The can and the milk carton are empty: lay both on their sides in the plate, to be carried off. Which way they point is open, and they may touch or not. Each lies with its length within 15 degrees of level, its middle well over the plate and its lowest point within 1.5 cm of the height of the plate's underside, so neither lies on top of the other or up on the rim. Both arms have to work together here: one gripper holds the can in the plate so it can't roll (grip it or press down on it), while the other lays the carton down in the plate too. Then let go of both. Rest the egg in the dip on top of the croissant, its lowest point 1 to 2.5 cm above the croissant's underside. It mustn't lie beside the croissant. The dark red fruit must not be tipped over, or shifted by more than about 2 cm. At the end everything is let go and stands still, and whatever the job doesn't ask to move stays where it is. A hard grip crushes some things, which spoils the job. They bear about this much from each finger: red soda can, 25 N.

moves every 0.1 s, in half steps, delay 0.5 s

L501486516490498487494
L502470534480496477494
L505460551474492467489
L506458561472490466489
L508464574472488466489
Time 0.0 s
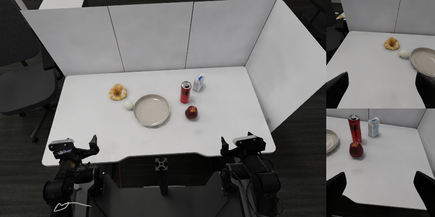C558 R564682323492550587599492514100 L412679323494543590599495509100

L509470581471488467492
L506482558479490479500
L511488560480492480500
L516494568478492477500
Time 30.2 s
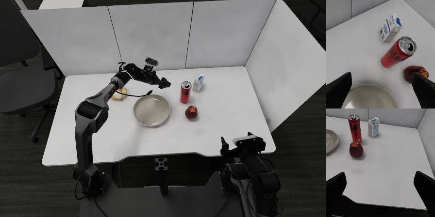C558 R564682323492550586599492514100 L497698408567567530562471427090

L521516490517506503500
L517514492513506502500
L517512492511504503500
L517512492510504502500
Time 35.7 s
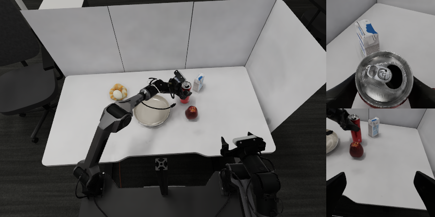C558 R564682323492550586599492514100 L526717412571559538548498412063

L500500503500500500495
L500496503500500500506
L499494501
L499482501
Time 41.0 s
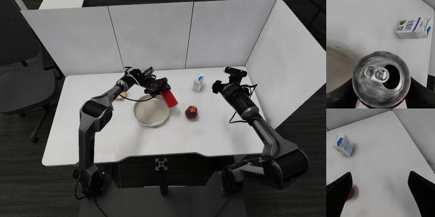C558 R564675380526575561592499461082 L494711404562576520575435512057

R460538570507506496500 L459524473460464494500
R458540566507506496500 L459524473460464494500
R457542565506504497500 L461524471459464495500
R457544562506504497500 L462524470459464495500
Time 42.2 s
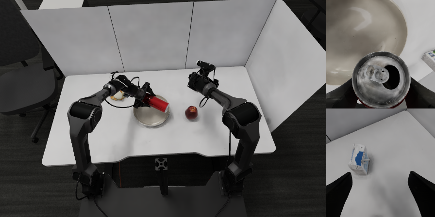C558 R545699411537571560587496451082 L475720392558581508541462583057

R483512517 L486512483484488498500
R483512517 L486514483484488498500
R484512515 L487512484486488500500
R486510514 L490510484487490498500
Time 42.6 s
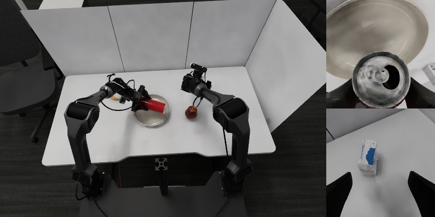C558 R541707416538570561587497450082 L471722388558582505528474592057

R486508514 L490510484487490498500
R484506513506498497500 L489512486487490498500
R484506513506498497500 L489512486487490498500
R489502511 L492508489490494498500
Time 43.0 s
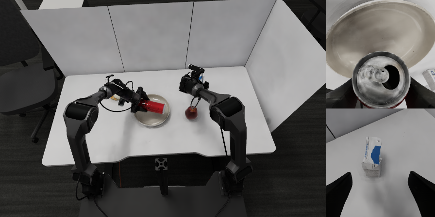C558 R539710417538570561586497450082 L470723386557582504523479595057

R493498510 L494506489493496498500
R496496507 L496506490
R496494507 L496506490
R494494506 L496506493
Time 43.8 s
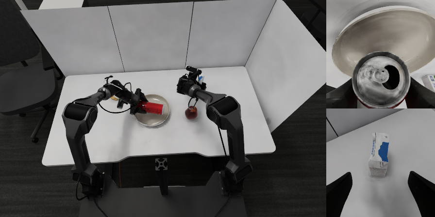C558 R537713419537569562587498450082 L468724385557582503518485597057

R496494504 L496506493
R496494504 L499504493
R496496504 L499504493
R499498504 L500504494
L499502496
L499502496
L499504496
L499502496
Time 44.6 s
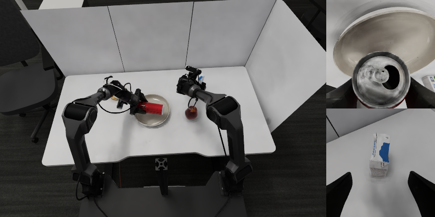C558 R536712419537568563587498451082 L468724384557582502517485597057

L499502496
L499502496
L499502496
L499502496
L499502496
L499502496
L499502496
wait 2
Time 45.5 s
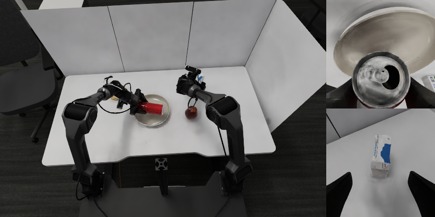C558 R536712420537568563587498451082 L468724384557582502517485597057

hold
L499506499
L497512497
L499512499
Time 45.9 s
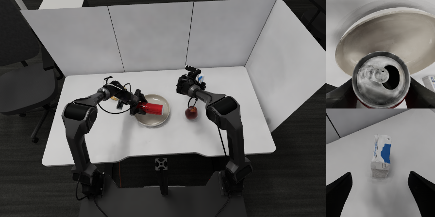C558 R536712420537568563587498451082 L468725384557582502517486598057

L497516500
L497518503
L496518504
L497520506
L497524506
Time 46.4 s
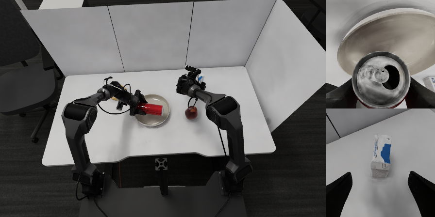C558 R536712420537568563587498451082 L468725383558582501516488598057

L499524504
L497526503
L499526504
L497524506
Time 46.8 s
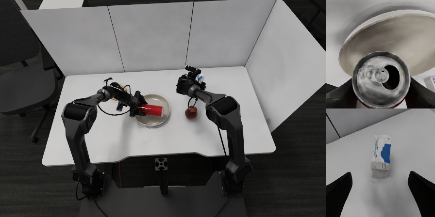C558 R536712420537568563587498451082 L468726382558582501517487598057

L497526506
L499528504
L499526504
L499526504
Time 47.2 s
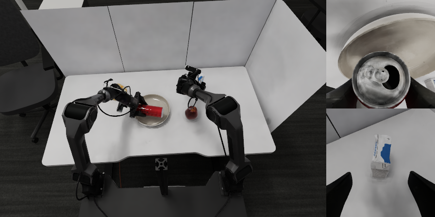C558 R536712420537568563587498451082 L468729382558581501516487598057

L499526504
L497524503
L497524503
L499524504
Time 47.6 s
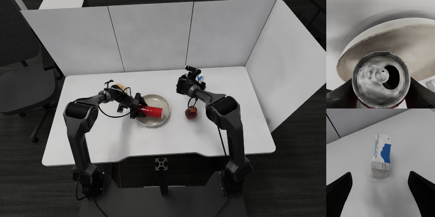C558 R536712420537568563587498451082 L468731382558581501516487598057

L499524504
L499526504
L497526503
L497526503
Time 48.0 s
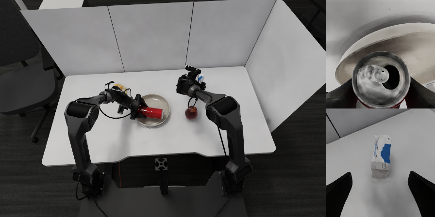C558 R536712420537568563587498451082 L468733382558581501516487598057

L497526503
L497524503
L497526503
L496530501
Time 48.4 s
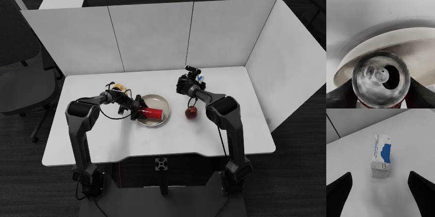C558 R536712420537568563587498451082 L468735382558581501516487598057

L496528501
L494526500
L493526501
L493526501
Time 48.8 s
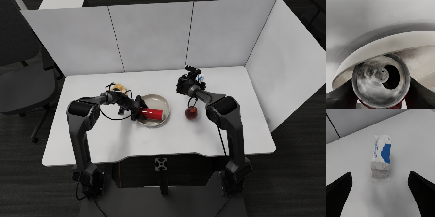C558 R536712420537568563587498451082 L468736382559581501516486598057

L494526500
L500500500500500500500
hold
hold
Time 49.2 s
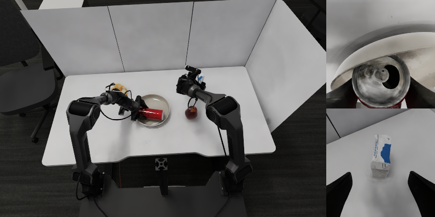C558 R536712420537568563587498451082 L468737383559580502516486598057

L499504501
R515520516
R532540530
R529538527
R532542536
R529544544
R523542544
R524538538
R515526530
R508518523
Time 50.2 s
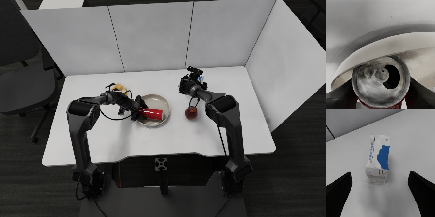C558 R541718424538568563587497451082 L468737383559580502516486598057

R504508513
R501502507
R501498504500500500494
R501498504500500500494
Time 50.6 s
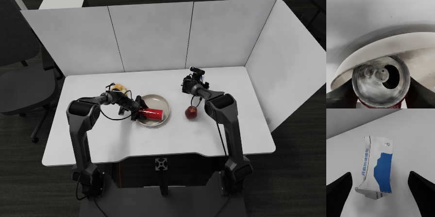C558 R544725430538568563587497451082 L468737383559580502516486598057

R501500501500500500489
R503500500500502500489
R503502500499502501489
R503502500500500500489
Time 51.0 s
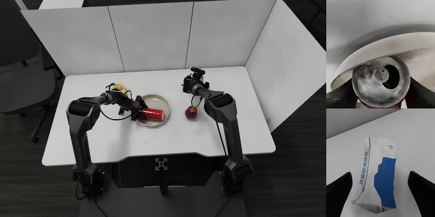C558 R545726431537568563587498451080 L468737383559580502516486598057

R504500499500500500489
R503500497499502501489
R503502497499500501489
R503502497499500501489
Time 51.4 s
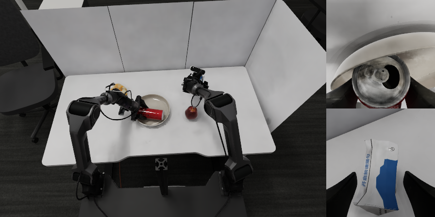C558 R545726432537568564587498451065 L468737383559580502516486598057

R503502497499502501489
R503502497499500501489
R503502497499500501489
R503502497499502501489
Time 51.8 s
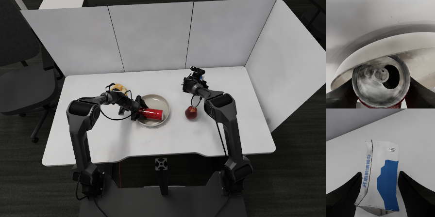C558 R545726432537568564587498451048 L468737383559580502516486598057

R503502497499502501489
R503502497499500501494
R503502497499500501494
R503500497499502501494
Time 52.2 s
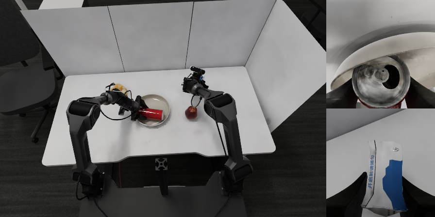C558 R545726432537568564587498451036 L468737383559580502516486598057

R503496497499502501505
R503484497
R503472497
R504454499
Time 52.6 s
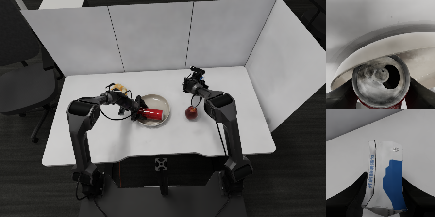C558 R545726432537568564587498451035 L468737383559580502516486598057

R504436499
R506430497
R506434497
R504456496
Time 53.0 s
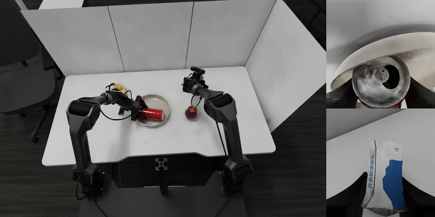C558 R544726432537568563587498451035 L468737383559580502516486598057

R504474496
R504484496
R504486496
R504486496
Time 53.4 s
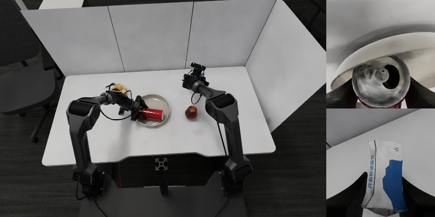C558 R544718432537568563587498451035 L468737383559580502516486598057

R504486496
R504486496
R504486496
R504486496
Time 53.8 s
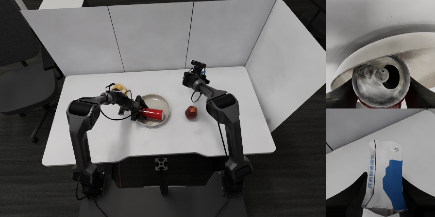C558 R544716432537568563587498451035 L468737383559580502516486598057

R503488497
R503494497
hold
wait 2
R500484492500512511500
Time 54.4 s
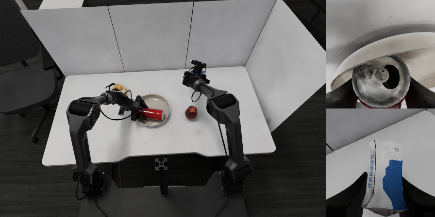C558 R545714432537568563587498451035 L468737383559580502516486598057

R497470483503522523500
R489468474501530533500
R482472470500530540500
R472482469497530542500
R464488466494528545500
R455494463491526545500
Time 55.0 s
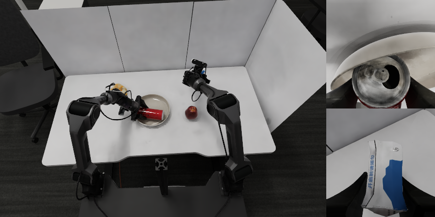C558 R545713431537570561584502446035 L468737383559580502516486598057

R447496463490524547500
R438498462490520547500
R433500462490518547500
R427502462488518548500
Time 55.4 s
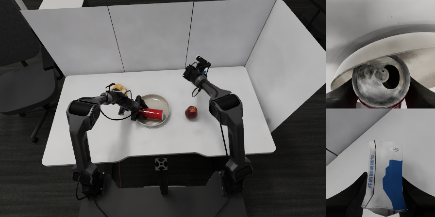C558 R543708427532578554571518432036 L468737383559580502516486598057

R425504464487516547500
R423504464485516548500
R420504464485516548500
R417504464485516548500
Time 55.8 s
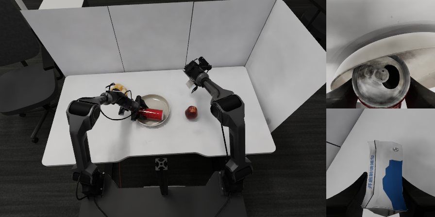C558 R536707421518587545556529422036 L468737383559580502516486598057

R416504465485516548500
R417508464484516546500
R417512466482516548500
R418514471484518546500
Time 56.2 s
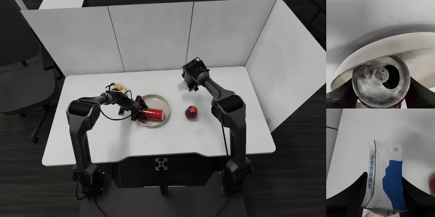C558 R526708415499593537539535414036 L468737383559580502516486598057

R420512472484520546500
R424514476482522545500
R427514479482524545500
R434516484483526542500
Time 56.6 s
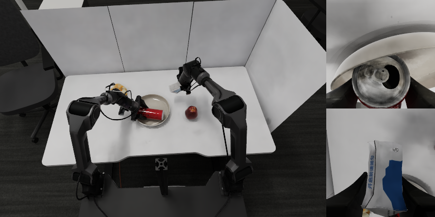C558 R515708410480593529521533408036 L468737383559580502516486598057

R439520487483528539500
R456518492487522527500
R462522495487524524500
R468528495487524524500
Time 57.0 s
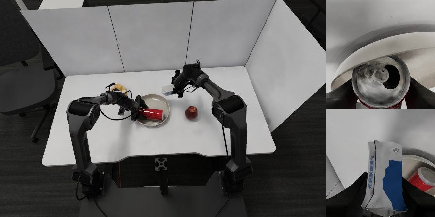C558 R504709406461589524503527404036 L468737383559580502516486598057

R470530495486524522500
R477534497487522518500
R483534500490520513500
R487536501490518510500
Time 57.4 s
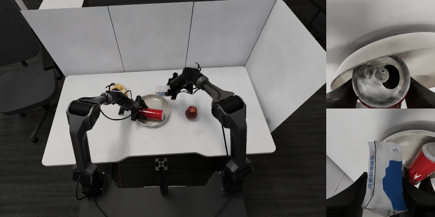C558 R498710404449583524487520403036 L468737383559580502516486598057

R489538500489518508500
R489538500489518508500
R490534498490516507500
R492528497493510504500
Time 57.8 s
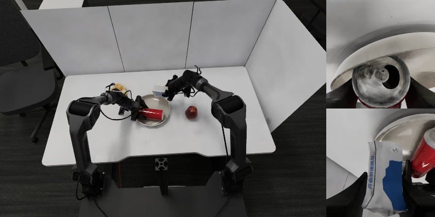C558 R495713404443578525474512404036 L468737383559580502516486598057

R492524497494506503500
R494522497496504501500
R494522497
R494522497
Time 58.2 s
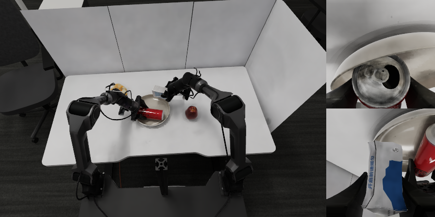C558 R494715404442577527466507406036 L468737383559580502516486598057

R496522499
R496522499
R496522499
R496520499
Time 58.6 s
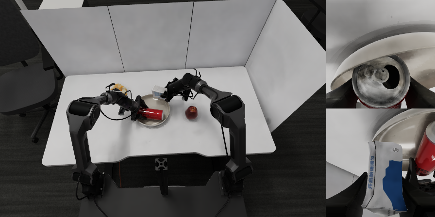C558 R494716404441576527465506407036 L468737383559580502516486598057

R496520499
R497516497
R496514496
R496514496
R496512496
R497512497
R497512497
